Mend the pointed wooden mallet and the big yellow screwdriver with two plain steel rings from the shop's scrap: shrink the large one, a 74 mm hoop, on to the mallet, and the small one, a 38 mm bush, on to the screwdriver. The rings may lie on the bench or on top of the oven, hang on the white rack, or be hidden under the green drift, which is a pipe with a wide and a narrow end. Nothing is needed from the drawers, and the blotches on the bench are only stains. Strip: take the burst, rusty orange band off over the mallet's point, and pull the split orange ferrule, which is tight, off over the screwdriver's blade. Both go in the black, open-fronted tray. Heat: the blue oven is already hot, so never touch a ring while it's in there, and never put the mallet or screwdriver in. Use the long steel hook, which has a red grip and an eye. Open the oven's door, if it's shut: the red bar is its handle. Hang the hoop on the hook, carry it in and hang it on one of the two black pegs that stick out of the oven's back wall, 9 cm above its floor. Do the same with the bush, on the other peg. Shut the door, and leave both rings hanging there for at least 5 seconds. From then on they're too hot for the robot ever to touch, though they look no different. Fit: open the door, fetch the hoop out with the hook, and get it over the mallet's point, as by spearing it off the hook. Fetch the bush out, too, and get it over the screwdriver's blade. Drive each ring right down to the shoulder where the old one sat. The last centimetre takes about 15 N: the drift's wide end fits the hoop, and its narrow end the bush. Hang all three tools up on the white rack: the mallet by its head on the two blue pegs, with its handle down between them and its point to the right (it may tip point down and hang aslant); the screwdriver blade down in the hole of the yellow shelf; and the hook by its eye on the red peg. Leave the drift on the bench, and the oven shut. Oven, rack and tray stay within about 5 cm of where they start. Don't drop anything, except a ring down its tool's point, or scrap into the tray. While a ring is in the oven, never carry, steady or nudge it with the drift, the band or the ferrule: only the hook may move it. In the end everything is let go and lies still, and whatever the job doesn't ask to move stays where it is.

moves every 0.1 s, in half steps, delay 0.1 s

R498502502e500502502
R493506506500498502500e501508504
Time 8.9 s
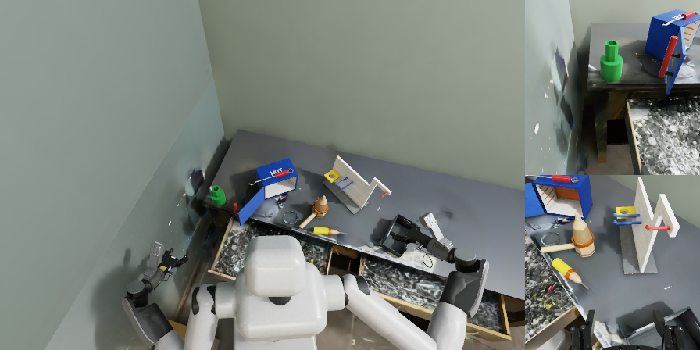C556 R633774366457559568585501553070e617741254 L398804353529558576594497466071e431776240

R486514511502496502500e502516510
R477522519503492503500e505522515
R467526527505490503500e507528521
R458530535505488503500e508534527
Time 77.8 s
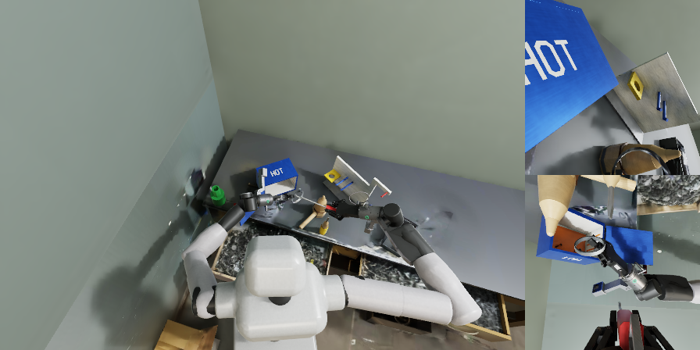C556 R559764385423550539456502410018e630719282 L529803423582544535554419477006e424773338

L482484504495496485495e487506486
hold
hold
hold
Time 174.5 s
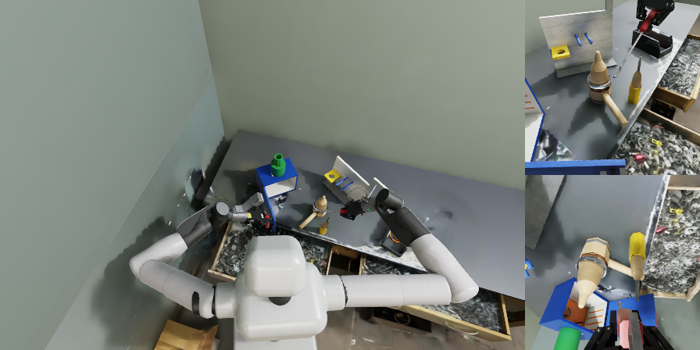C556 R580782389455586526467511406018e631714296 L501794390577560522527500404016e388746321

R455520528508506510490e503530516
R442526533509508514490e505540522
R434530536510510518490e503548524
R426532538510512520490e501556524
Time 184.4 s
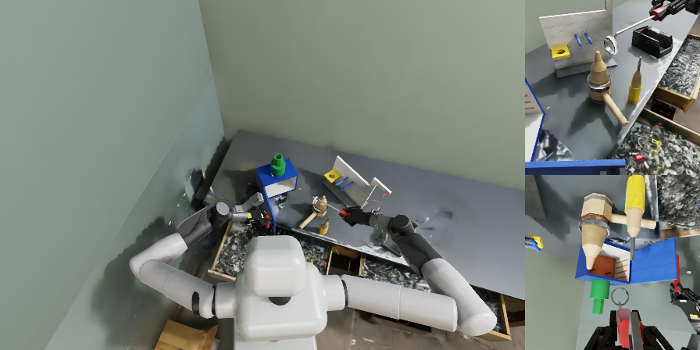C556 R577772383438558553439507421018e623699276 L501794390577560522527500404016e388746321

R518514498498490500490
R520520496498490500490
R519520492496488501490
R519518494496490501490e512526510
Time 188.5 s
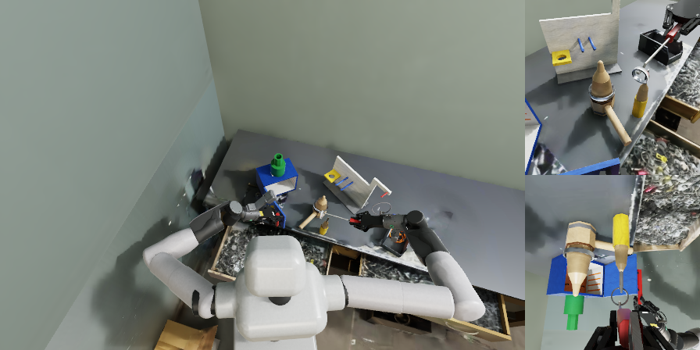C556 R589784379426559531462500408018e630713285 L514794393575561525532499405017e396751331

L528500517502494498490
L528500517500494498490
L526500517500494500490
L526500517
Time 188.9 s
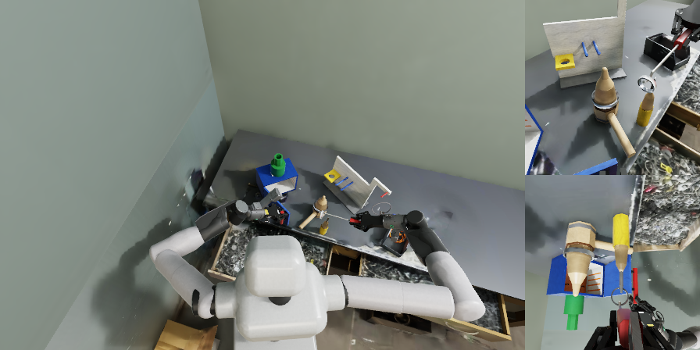C556 R589784379426559531462500408018e630713285 L519794396575561528535500406018e401754334

L526500515500496500490
L524500517500494500490
L523500520500494500490
L523500522500494498490
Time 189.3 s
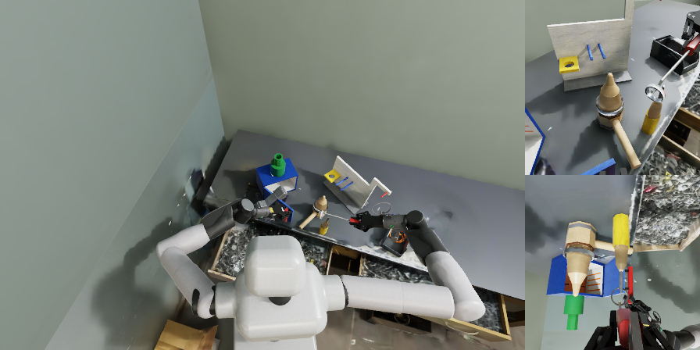C556 R589784379426559531462500408018e630713285 L524794399573561530538500408018e405756338

L523500524500492498490
L521500524500492500490
L521500522500494500490
L521500522502494500490
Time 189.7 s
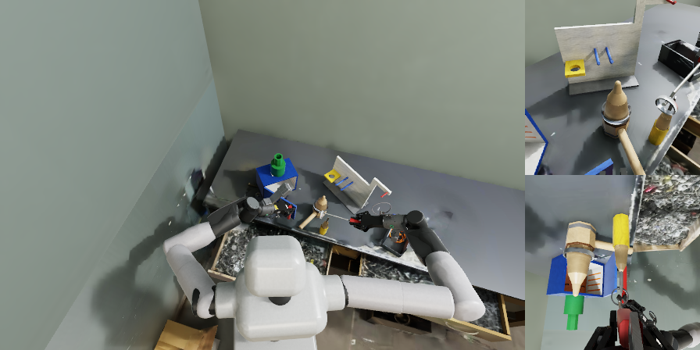C556 R589784379426559531462500408018e630713285 L528794403572561534543499410018e410758341

L521500522502494500490
L518500525500492500490
L516500525500492500490
L516500525500492500490
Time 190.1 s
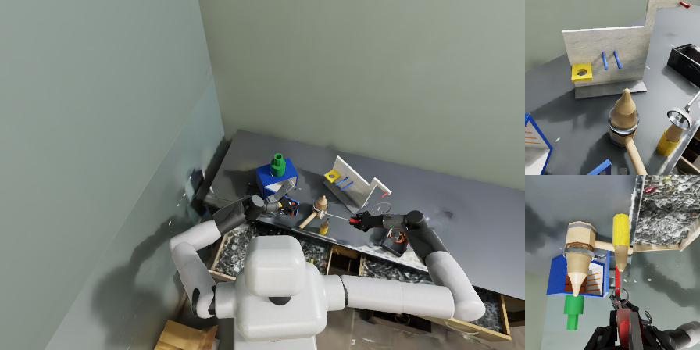C556 R589784379426559531462500408018e630713285 L532794408570561537547500412017e415759343

L514500528500492500490
L514500528500492500490
L514500528500492500490
L514500530500492500490
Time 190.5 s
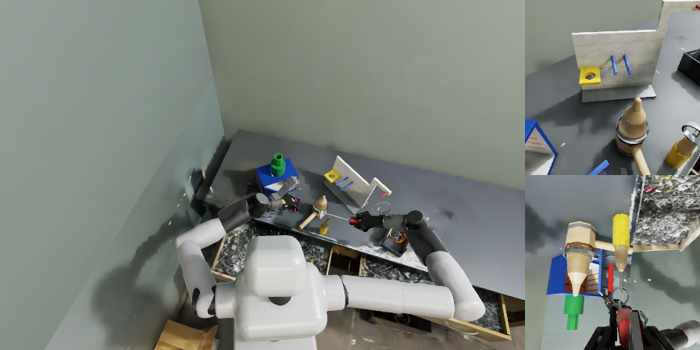C556 R589784379426559531462500408018e630713285 L535794413568561541551500414017e420760346

L514500528500492500490
L510500529500492500490
L508500529500492500490
L508500529500490500490
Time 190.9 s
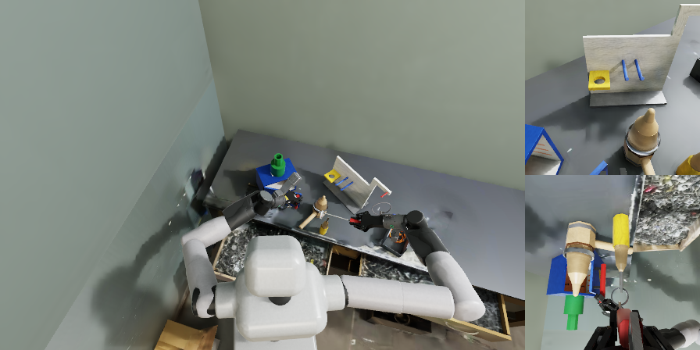C556 R589784379426559531462500408018e630713285 L538794418566561544556500417016e425761348

L507500531500490500490
L507500531500490500490
L505500532500490500490
L505500532500490500490
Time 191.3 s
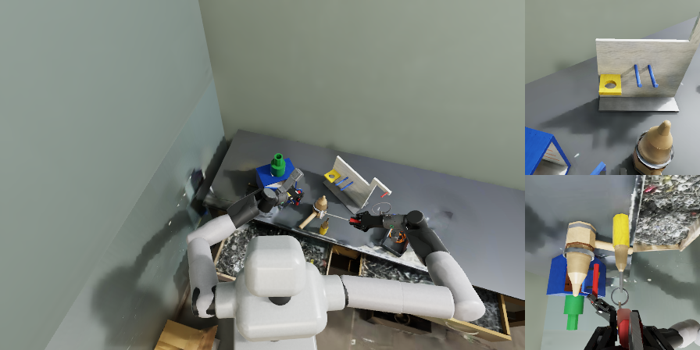C556 R589784379426559531462500408018e630713285 L540794424563561548561500421017e430762349

L507500531500490500490
L504500520
L502500518500494500490
L499500525500492500490
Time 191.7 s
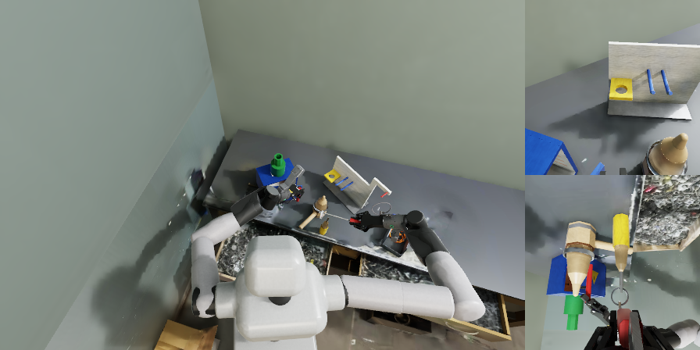C556 R589784379426559531462500408018e630713285 L541794429560561552566500425017e434762350

L500500529500492500490
L498500527500492500490
L497500525502490500490
L497500525502492500490
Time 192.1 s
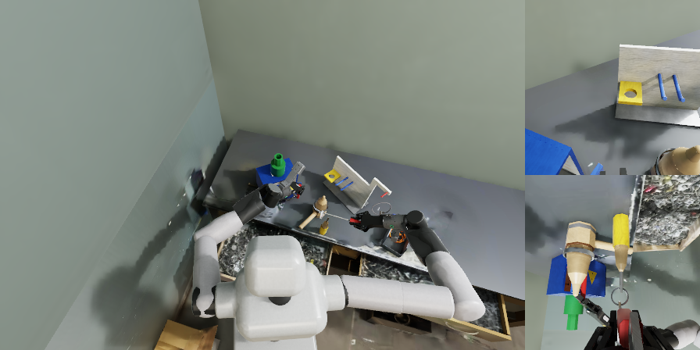C556 R589784379426559531462500408018e630713285 L541794434557561555569500428017e437761351

L497500523500492498490
L498500519500494500490
L497500517500494500490
L497500517500494500490
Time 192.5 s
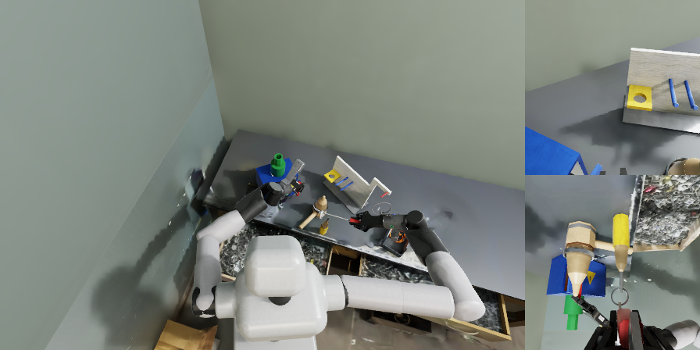C556 R589784379426559531462500408018e630713285 L541794438555561558573500431017e440761352

L497500515
L499500513500496500490
L499500513
L500500508500496500490
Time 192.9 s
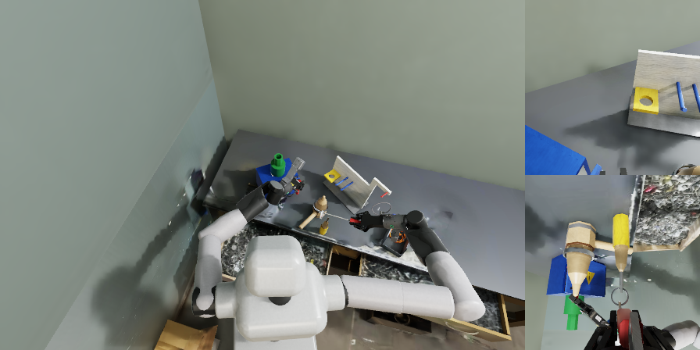C556 R589784379426559531462500408018e630713285 L541794440553561559575500433017e442761352

L499500506
L499500506502496500490
L498500509
L498500509500496500490e499488506
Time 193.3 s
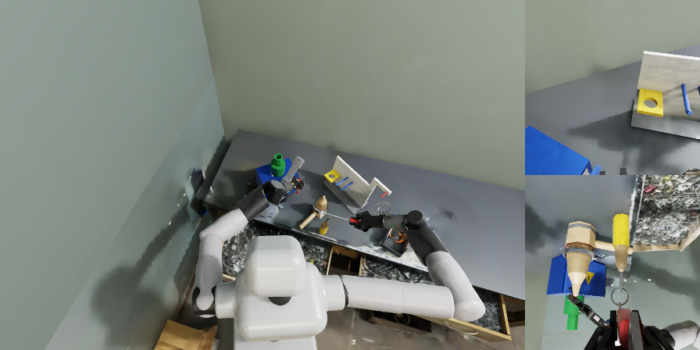C556 R589784379426559531462500408018e630713285 L540794442551561561576500435017e443761353

L498500511e500486508
L498500509500498500490
L498500509
L498500509500496500490
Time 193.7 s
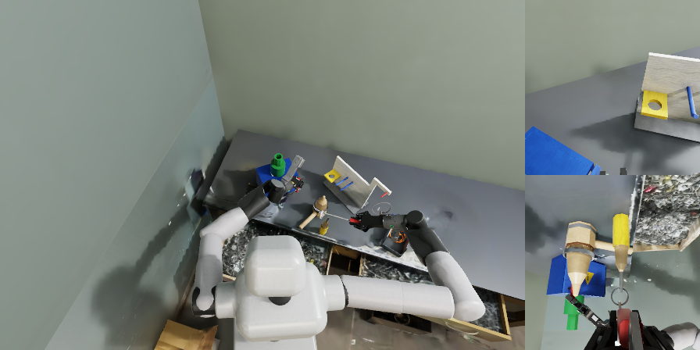C556 R589784379426559531462500408018e630713285 L540794444550561561577500437017e443759354

L498500511
L499500506
L499500504
L497500505
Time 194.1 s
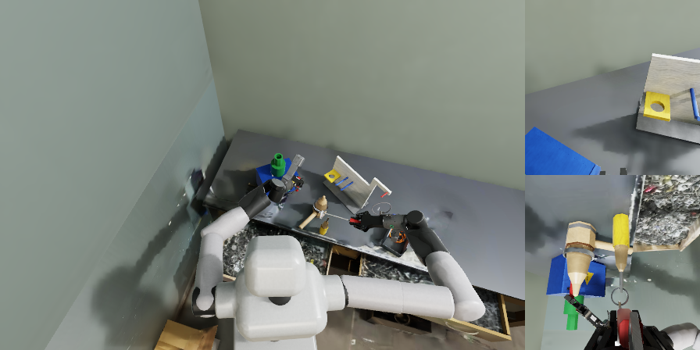C556 R589784379426559531462500408018e630713285 L540794445550561562578500438017e444759354

L497500505
L497500505
L497500505
L497500505
L497500505
L497500505
L497500505502498500525
L497500505502498500525
L498500502502498500520
L509498494500502498505
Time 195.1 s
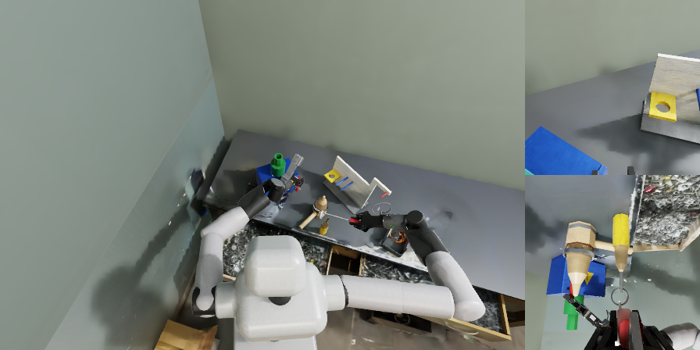C556 R589784379426559531462500408018e630713285 L538794446548561563579501439039e444759354

L509498494
L507498494
L505498497
L498486492
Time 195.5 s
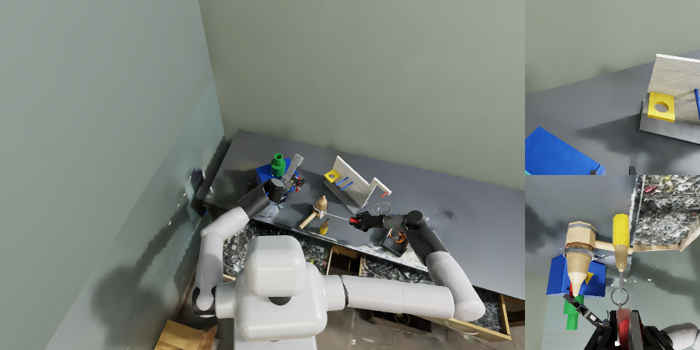C556 R589784379426559531462500408018e630713285 L539794446549561563579500438041e444759354

L493474487
L486464484
L485462485
L485462485500500500515
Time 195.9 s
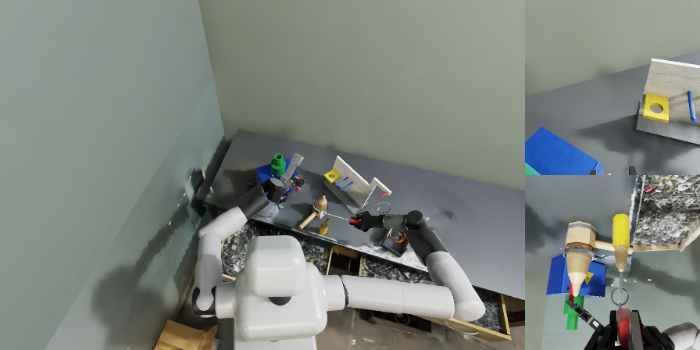C556 R589784379426559531462500408018e630713285 L538789443549561562579500438041e442759354

L485462485500498500515
L490474492502498500509
L498490498e492492502
L496504501e495492503
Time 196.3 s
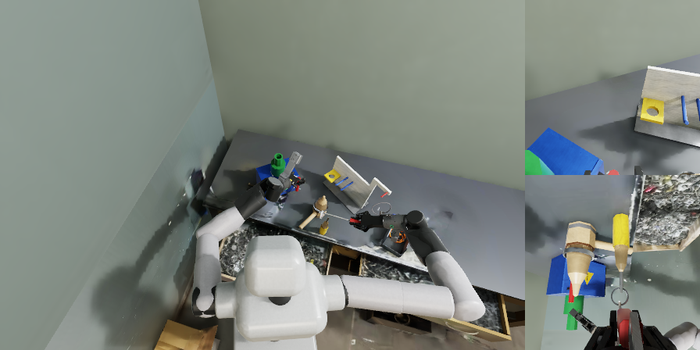C556 R589784379426559531462500408018e630713285 L536783440549560563579499439055e439758353

L495500503
L495500503
L497498503
hold
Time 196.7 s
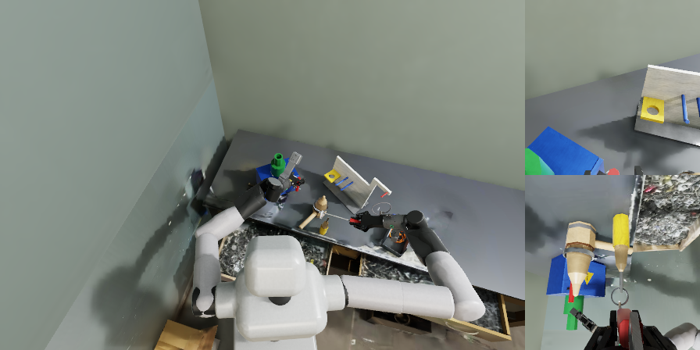C556 R589784379426559531462500408018e630713285 L536783440549560563579500439055e439758354

hold
hold
L498508498502500500500e495504497
L494528493510500498500e483520487
L491554477518502496500e467540470
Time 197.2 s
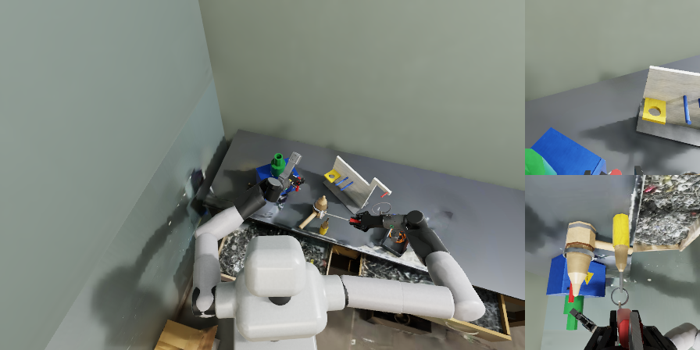C556 R589784379426559531462500408018e630713285 L535783441549558565579501439055e437759352

L495578448522506495500e454556455
L503586416525510491500e447562442
L516582382523516485500e442562430
L523572358519522484500e446556428
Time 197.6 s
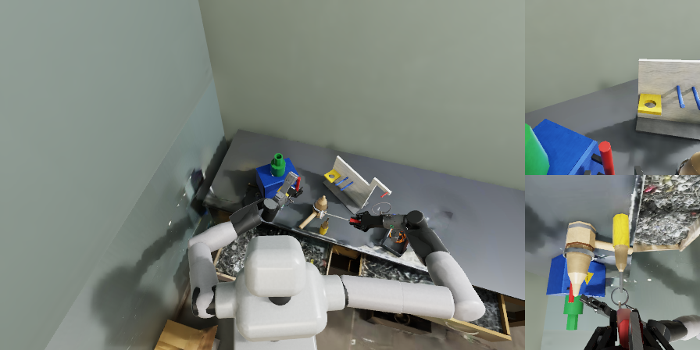C556 R589784379426559531462500408018e630713285 L535795431555541573577509437055e429768344

L526550351514522481500e453544432
L521534369508520482500e461530443
L514520413504512489500e476518464
L506510462499504496500e490508484
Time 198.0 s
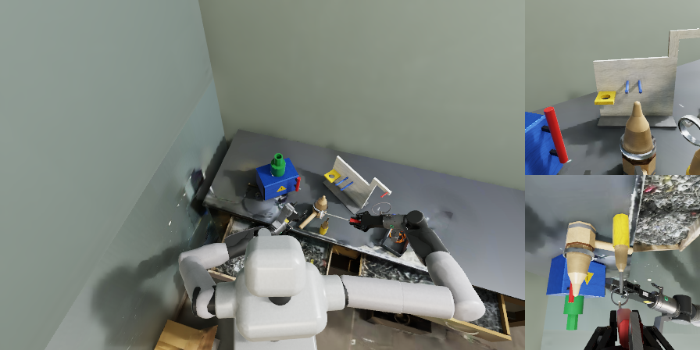C556 R589784379426559531462500408018e630713285 L539803406568526568569508428055e420776332

L502502489
hold
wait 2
L545540464494512499500e528524488
L629606393486530501500e582564464
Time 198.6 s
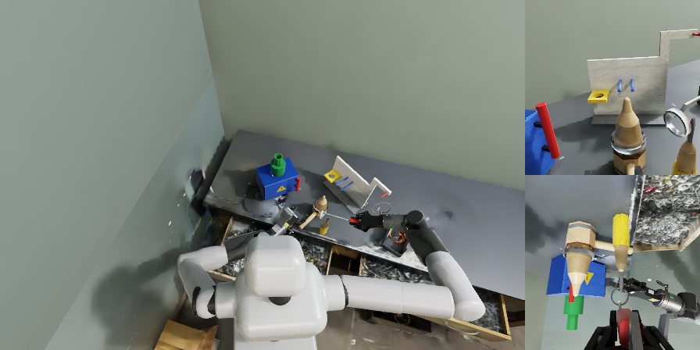C556 R589784379426559531462500408018e630713285 L541804402570526566567507426055e421778330

L650624366480534500500e601572454
L585570417485518499500e559540469
L519520482
hold
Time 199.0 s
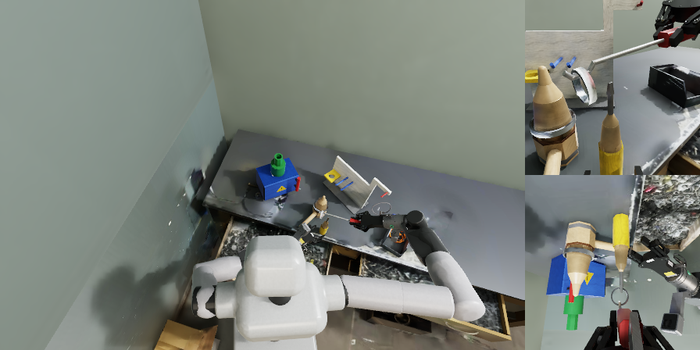C556 R589784379426559531462500408018e630713285 L561820384580531552554500416055e433787324

hold
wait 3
L507502503
L514506507
L516506509
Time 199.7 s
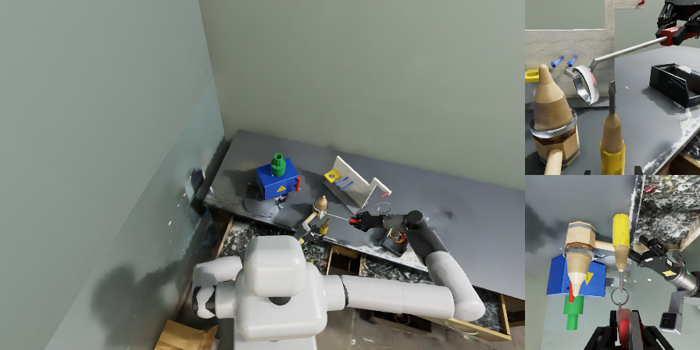C556 R589784379426559531462500408018e630713285 L562821384580531552555500416055e434787324

L514504509
L512502510
L510500510
L510500508
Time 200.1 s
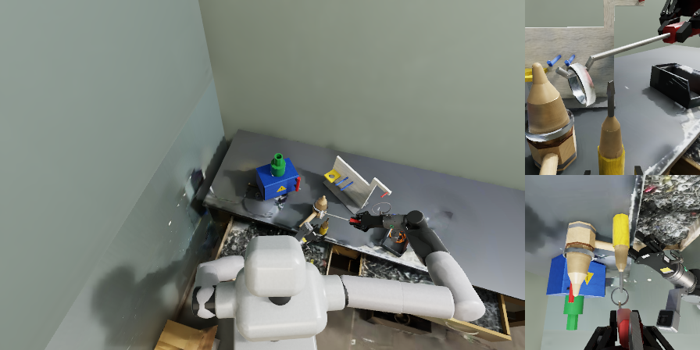C556 R589784379426559531462500408018e630713285 L564822386580531552554500416055e437788325

L510500508
L508502507
L508502507
L508500507
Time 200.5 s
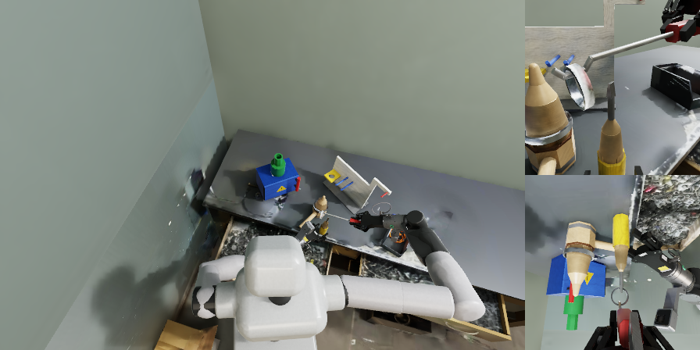C556 R589784379426559531462500408018e630713285 L566823387580531552555500416055e439788326

L508500507
L508500507
L508500507
L508500507
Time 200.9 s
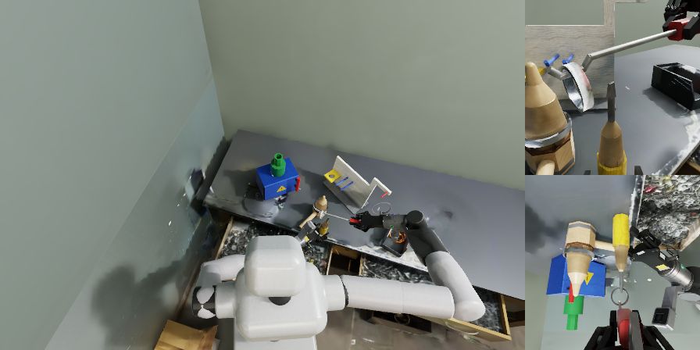C556 R589784379426559531462500408018e630713285 L568824388580531552555500416055e441788326

L508500507
L508500507
L508500507
L505500505
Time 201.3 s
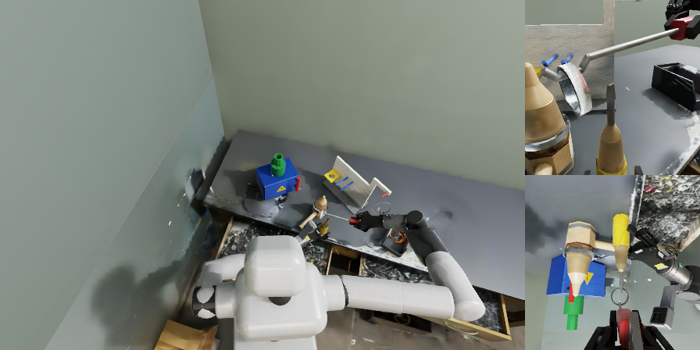C556 R589784379426559531462500408018e630713285 L569824389580531552554500416055e442788326

L501498504500500500460
L501498504500500500460
L500498502500500500460
L500498502500500500465
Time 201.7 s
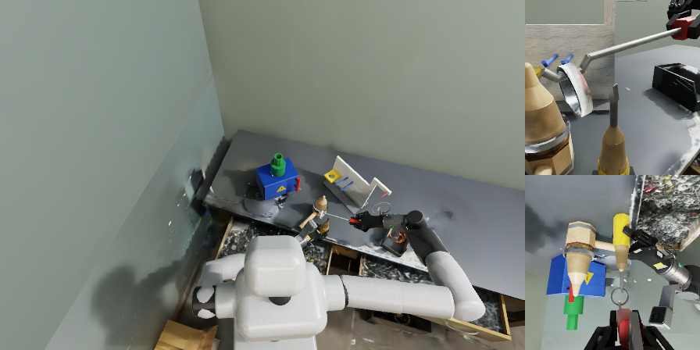C556 R589784379426559531462500408018e630713285 L569824389580531552555500416035e443788327

L500498502500500500465
L500498502500500500465
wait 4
R509504494500498500490
R520506490
R528510488
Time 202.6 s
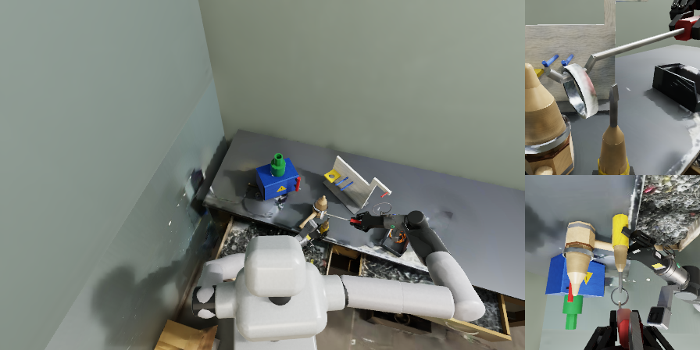C556 R590784378425559530463501407018e630713285 L569824389580531552555500416035e443788327

R528508488
R526506488
R527504490
R529504490
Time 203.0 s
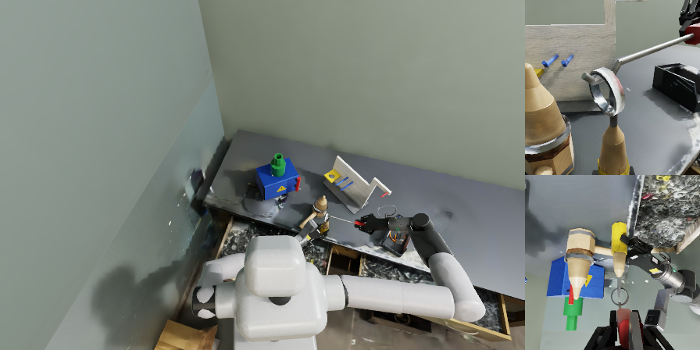C556 R594786376425559530463500407018e630712285 L569824389580531552555500416035e443788327

R530502489
R521502492
R519502502
R520502508
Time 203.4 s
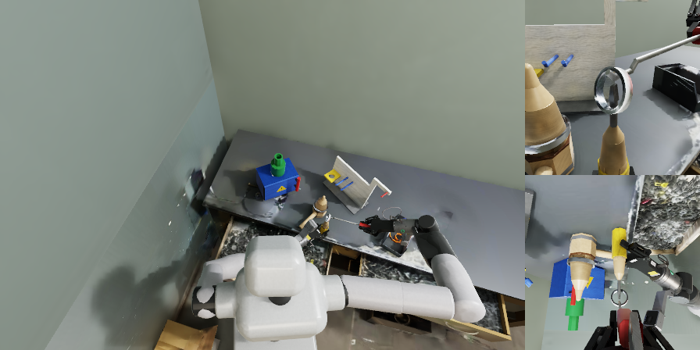C556 R599786375425559530463500407018e630712285 L569824389580531552555500416035e443788327

R512500508
R506506507
R507514505
R505512503
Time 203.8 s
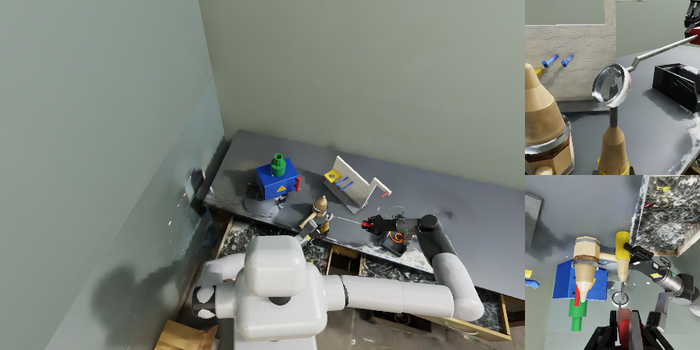C556 R602787376426559531462501407018e630713286 L569824389580531552555500416035e443788327

R504500499494498491490e497486505
R507488496492498481490e495476497
R502478498490500471490
R496476501487502466490
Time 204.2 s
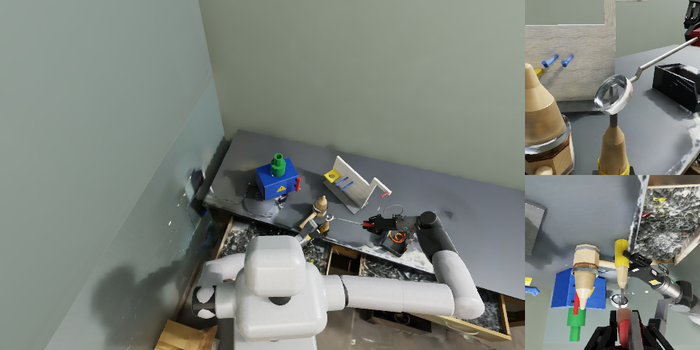C556 R604787375431568527463499407018e630711287 L569824389580531552555500416035e443788327

R490472502488498464490
R490474502488498464490
R493474497488498464490
R495474495488498464490e491466514
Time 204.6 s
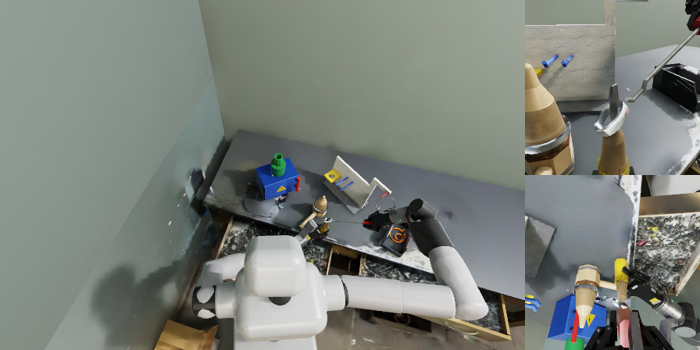C556 R603783375452586519462499407018e628707285 L569824389580531552555500416035e443788327

R498482498493498479490e492470512
R500496498496498493490
R502502498
hold
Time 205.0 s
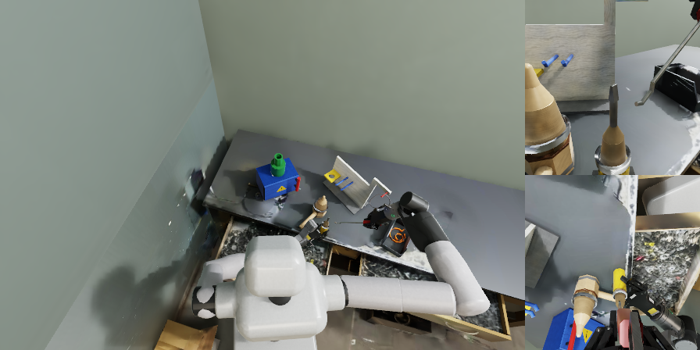C556 R603781375463592515463500407018e627704287 L569824389580531552555500416035e443788327

hold
R498498502e500500500
R494496509503504503490e500500500
R486494519506508509490e500500498
R480490529509514512490e500500498
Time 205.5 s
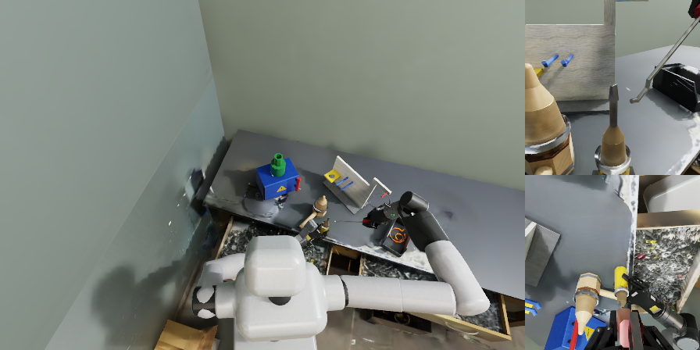C556 R601780376461591517461500408018e627704287 L569824389580531552555500416035e443788327

R477484538511518514490e500502498
R475480544512520516490e500502498
R473476549514524519490e500502498
R475474554513530522490e500502498
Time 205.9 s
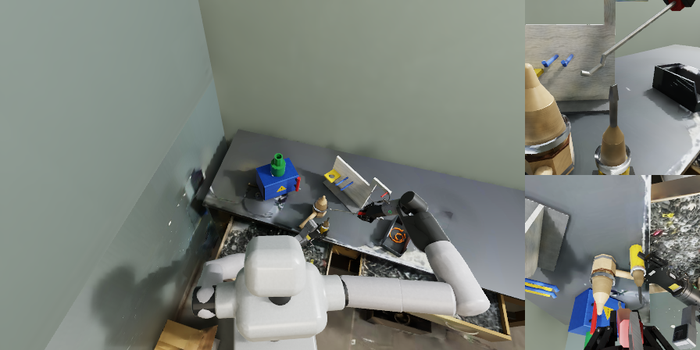C556 R597776385455584530449503414018e627704287 L569824389580531552555500416035e443788327

R481472553511532522490e500502498
R487470556511534522490e500502498
R495474552507538523490e500502498
R502478549503540524490e502502498
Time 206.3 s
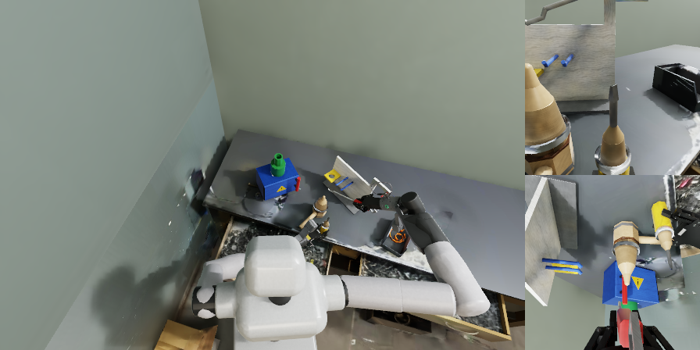C556 R593770397451573549428499430018e628704286 L569824389580531552555500416035e443788327

R507482543501542522490e502504498
R514488536496544521490e502504498
R516496527492542522490e502504498
R518504519490540521490e502504500
